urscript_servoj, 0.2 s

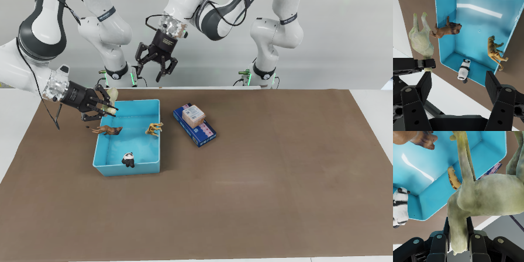R joints -15 -3 7 -121 45 100 103, 495 -289 237, -9 70 -71, -80 37 48, 21. L joints -31 -1 -29 -117 6 154 106, 390 -165 305, 39 -48 -78, -10 82 -56, 70. Camera 1044 -27 873, -59 4 -81, 3 100 3
servoj([-0.2635, -0.0583, 0.1216, -2.1171, 0.7907, 1.7414, 1.7960]) # right
rq_move(192) # right
servoj([-0.5365, -0.0252, -0.5135, -2.0421, 0.0982, 2.6884, 1.8478]) # left
rq_move(50) # left

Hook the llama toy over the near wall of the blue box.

servoj([-0.2347, -0.0776, 0.1510, -2.1894, 0.9228, 1.8082, 1.8884]) # right
rq_move(255) # right
servoj([-0.5350, -0.0176, -0.5154, -2.0627, 0.1488, 2.7415, 1.8211]) # left
rq_move(51) # left
